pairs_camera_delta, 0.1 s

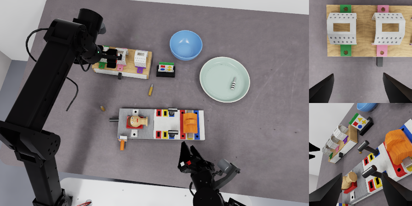R 103 136 611, -27 -73 63, 61 38 70, 52. L -186 -143 702, 2 4 100, 99 12 -3, 63. Camera 763, 0 -31 -95

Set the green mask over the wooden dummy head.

R: position x=+0 y=+0 z=+0 rotation rx=-0.1 ry=+0.1 rz=-0.1 grip=-1 | L: position x=-10 y=-14 z=+13 rotation rx=-0.7 ry=+0.6 rz=+1.1 grip=-1
